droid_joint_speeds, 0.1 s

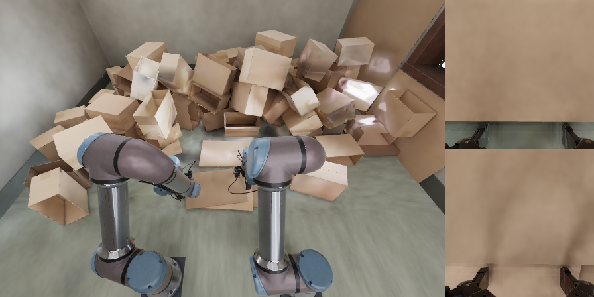R joints 93 -54 117 -153 -90 86, 519 -121 5, 0 0 -100, 99 12 0, 87. L joints 74 -58 129 -161 -91 -112, 468 283 -1, 0 0 -100, -99 -11 0, 88. Camera -100 6 1046, 66 2 -75, -1 -100 -3

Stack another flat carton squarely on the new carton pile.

[0.03, 0.00, -0.01, 0.00, 0.00, 0.03, 0.01, -0.02, 0.00, -0.01, 0.01, 0.00, -0.02, 0.00]
